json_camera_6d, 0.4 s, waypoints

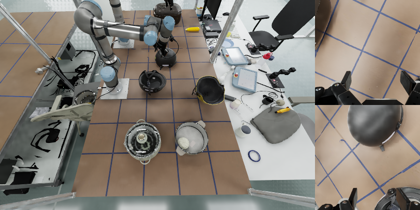R 10 -440 1077, -21 26 94, 73 68 -2, 70. L 123 -1023 1325, 16 43 89, 44 77 -46, 87. Camera 993, -1 -49 -87
{"right": {"position": [0.010, -0.440, 1.077], "rotation": [0.648, -0.684, 0.335, 0.731, 0.682, -0.021], "gripper": 0.070}, "left": {"position": [0.123, -1.023, 1.325], "rotation": [0.883, -0.465, 0.063, 0.439, 0.773, -0.459], "gripper": 0.087}}

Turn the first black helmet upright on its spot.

{"right": {"position": [-0.034, -0.395, 1.104], "rotation": [0.883, -0.222, 0.414, 0.410, 0.795, -0.448], "gripper": 0.056}, "left": {"position": [0.123, -1.024, 1.325], "rotation": [0.883, -0.465, 0.063, 0.440, 0.773, -0.458], "gripper": 0.087}}
